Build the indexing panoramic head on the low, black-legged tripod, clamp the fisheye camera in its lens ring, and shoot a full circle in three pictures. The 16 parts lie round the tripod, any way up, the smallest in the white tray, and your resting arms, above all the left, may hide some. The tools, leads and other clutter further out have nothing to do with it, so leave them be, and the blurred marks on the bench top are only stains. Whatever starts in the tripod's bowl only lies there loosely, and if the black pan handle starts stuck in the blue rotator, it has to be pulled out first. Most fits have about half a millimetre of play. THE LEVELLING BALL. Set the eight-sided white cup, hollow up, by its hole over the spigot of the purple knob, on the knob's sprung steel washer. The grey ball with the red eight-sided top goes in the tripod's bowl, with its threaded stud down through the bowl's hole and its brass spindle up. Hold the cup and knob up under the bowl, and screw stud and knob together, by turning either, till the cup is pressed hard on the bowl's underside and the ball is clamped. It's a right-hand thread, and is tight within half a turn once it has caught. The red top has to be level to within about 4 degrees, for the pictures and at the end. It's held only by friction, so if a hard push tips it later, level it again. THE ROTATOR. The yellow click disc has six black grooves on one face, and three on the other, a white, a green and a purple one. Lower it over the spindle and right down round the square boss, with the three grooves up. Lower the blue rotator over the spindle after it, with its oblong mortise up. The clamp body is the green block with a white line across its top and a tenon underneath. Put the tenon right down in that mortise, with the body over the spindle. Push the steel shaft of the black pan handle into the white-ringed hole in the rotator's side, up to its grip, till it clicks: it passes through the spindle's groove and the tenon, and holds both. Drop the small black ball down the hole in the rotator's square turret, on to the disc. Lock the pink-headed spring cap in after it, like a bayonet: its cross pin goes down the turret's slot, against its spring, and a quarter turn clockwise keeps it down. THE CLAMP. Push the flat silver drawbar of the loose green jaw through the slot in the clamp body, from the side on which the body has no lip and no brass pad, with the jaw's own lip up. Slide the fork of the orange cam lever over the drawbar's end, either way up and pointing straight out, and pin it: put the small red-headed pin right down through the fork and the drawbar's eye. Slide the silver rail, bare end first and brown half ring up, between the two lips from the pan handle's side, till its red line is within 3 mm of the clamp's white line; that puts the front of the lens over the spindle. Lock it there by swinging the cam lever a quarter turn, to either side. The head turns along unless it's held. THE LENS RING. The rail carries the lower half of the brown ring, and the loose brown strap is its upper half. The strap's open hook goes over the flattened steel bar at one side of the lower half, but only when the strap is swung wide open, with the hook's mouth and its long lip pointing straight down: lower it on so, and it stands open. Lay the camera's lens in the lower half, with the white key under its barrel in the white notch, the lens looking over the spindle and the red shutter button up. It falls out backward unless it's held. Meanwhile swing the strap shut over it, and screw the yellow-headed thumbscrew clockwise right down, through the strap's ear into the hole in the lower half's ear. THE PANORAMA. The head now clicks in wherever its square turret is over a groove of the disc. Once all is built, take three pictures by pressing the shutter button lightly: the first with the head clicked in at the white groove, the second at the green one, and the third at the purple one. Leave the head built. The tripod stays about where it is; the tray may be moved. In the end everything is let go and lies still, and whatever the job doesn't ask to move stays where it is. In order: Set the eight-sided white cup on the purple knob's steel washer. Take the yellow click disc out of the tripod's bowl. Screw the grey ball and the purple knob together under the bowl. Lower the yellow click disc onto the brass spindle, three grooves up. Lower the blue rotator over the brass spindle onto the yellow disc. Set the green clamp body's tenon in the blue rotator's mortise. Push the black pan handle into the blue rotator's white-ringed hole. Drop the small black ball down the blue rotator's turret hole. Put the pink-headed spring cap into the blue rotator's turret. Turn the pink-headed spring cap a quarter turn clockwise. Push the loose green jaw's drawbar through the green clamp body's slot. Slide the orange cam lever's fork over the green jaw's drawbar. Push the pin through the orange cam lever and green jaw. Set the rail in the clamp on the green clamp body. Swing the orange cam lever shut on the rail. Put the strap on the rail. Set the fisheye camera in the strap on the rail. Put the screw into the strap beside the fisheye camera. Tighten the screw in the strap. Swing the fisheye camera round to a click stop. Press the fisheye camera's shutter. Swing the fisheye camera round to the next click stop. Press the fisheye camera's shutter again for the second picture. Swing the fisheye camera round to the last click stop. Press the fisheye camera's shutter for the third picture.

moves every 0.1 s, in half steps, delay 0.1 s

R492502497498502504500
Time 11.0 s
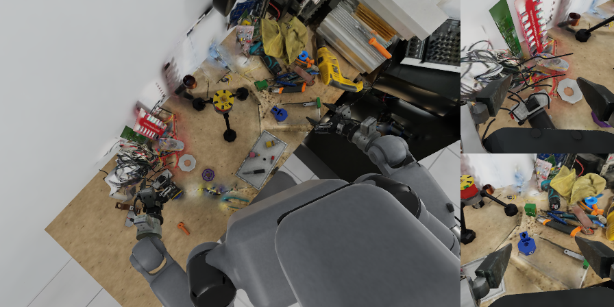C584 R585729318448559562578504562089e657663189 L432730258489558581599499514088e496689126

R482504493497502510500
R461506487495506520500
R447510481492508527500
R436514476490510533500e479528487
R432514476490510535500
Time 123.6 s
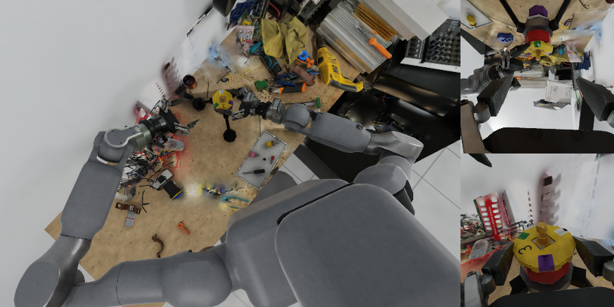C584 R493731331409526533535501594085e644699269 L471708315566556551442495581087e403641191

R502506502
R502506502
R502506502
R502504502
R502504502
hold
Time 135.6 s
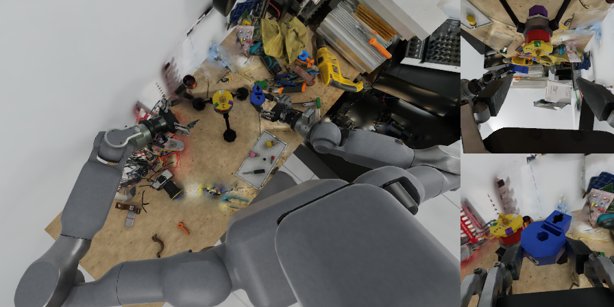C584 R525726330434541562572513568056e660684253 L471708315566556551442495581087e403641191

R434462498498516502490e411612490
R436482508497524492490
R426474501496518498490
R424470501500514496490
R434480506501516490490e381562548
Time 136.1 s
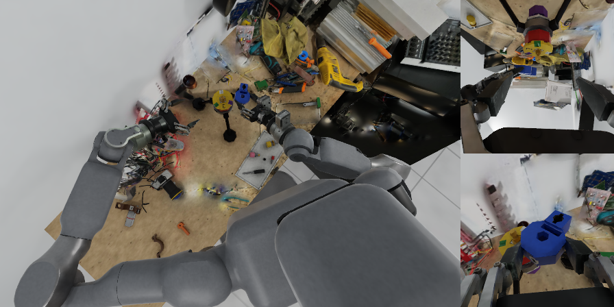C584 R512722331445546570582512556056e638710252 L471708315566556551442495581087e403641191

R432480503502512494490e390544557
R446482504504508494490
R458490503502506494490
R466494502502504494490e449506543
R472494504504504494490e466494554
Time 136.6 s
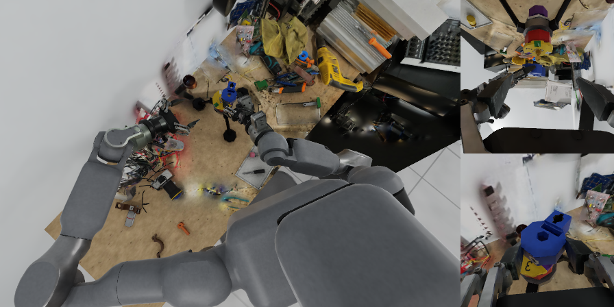C584 R500720331457550575588506547056e614720260 L471708315566556551442495581087e403641191

R478490507506504494490
R480494503
R484496501502502498490e482494531
R490496503e489488539
R490496507504502496490
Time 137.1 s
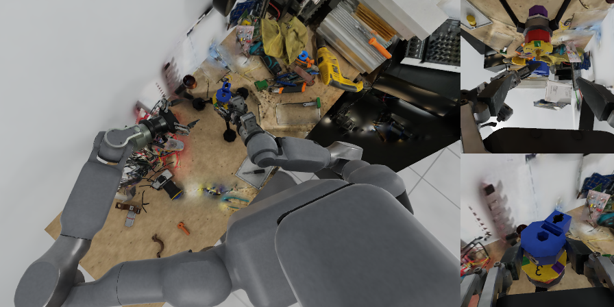C584 R496720332460550577589503545056e608719267 L471708315566556551442495581087e403641191

R492502507
R492502503e497492522
Re503490522
R502494506
R502496504
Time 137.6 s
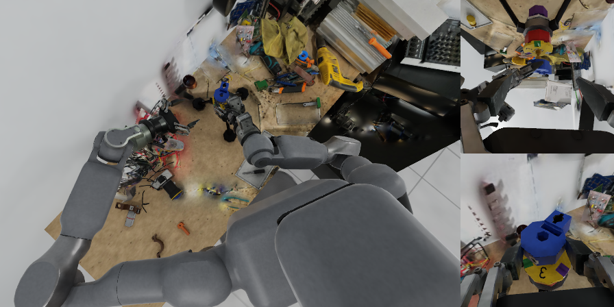C584 R494721332461550577590502544056e607718272 L471708315566556551442495581087e403641191

R502498504
R502496504
R502496504
R502496502
R502496502
R502496504
R502496504
R502494504
R502494504
R502496504
R502496504
R502494504
R502494504
R502494502
R502494502
R502494504
R502496504
R502496504
R502496504
R500496502
R500496502
R500496502
R500496502
R502498502
R504500502
R502502502
R500504500e505492516
R500506500e505492518
R502504504
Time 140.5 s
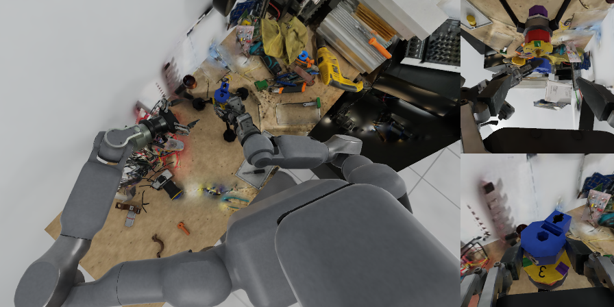C584 R495722332461550577590502544056e608717273 L471708315566556551442495581087e403641191

R502504504
R502504502
R502506502
R500510500
R502514500
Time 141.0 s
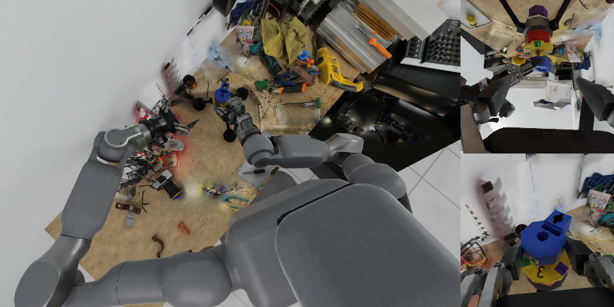C584 R495723332461550578590502544056e609716274 L471708315566556551442495581087e403641191

R500500500
R500500500500500500490
hold
hold
hold
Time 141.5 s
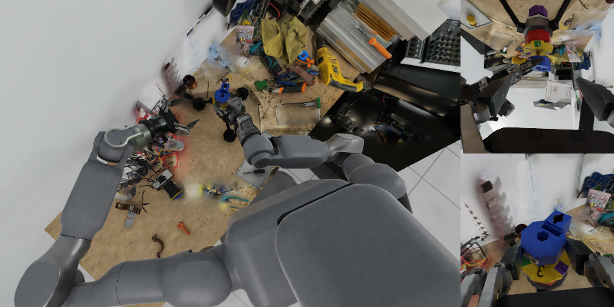C584 R495723332461550578590502544056e609716273 L471708315566556551442495581087e403641191

hold
R500498500502500498490
R502498500502500496490
hold
R500502500
hold
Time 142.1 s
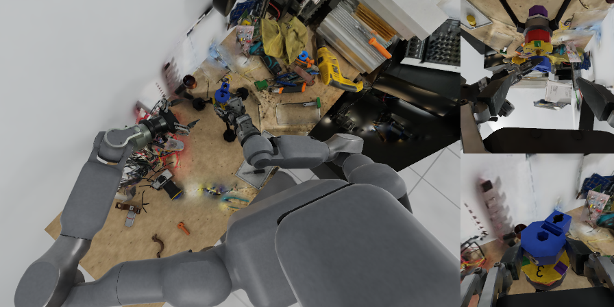C584 R495723332462550578590500544056e609716274 L471708315566556551442495581087e403641191

R500504500
R502506500e503494512
R502506500e505494512
R502508500
R500510500
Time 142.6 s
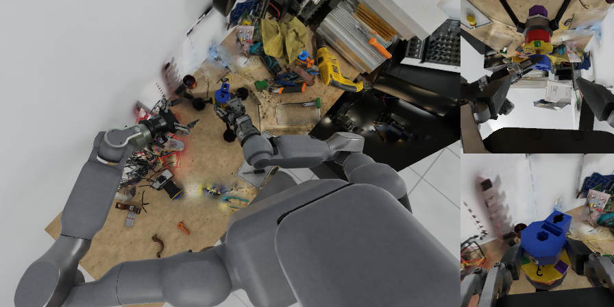C584 R495724332462549578590500544056e609716275 L471708315566556551442495581087e403641191

R502512500
R502512500
R502514500
R502514500
R502512500
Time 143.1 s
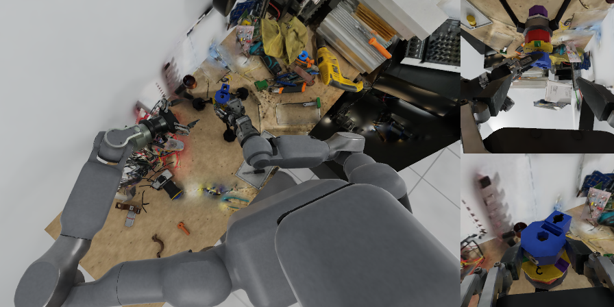C584 R495726332462549578590500544056e610716275 L471708315566556551442495581087e403641191

R502510500
R502512500
R502514500
R500500500500500500490
hold
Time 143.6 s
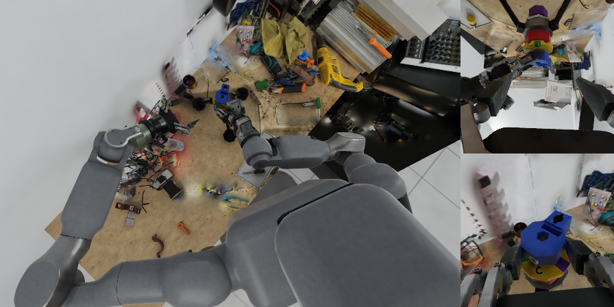C584 R495727332461549578590500544056e610716275 L471708315566556551442495581087e403641191

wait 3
R502502498498498496490
R502502498
R502502498
hold
R502504498
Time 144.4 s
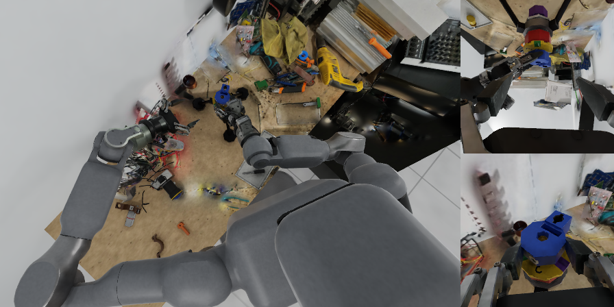C584 R495727332461550578589500545056e610715275 L471708315566556551442495581087e403641191

R502504500
R502506500
R502508498
R502508498
R502510498
R502510500
R502508498
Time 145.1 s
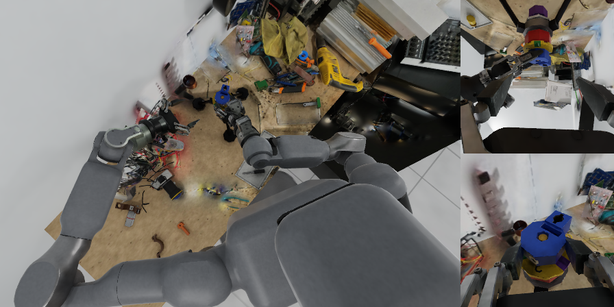C584 R495728332461550578589500545056e611715275 L471708315566556551442495581087e403641191

R502504498
hold
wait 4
R502502500498500500514
R502502500498500500511
R502502500500500500510
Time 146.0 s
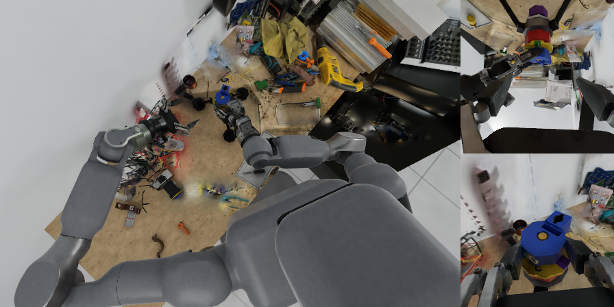C584 R495729332461550577589500545060e611715275 L471708315566556551442495581087e403641191

hold
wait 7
R504496494
R507492486
R514482471
R521474458
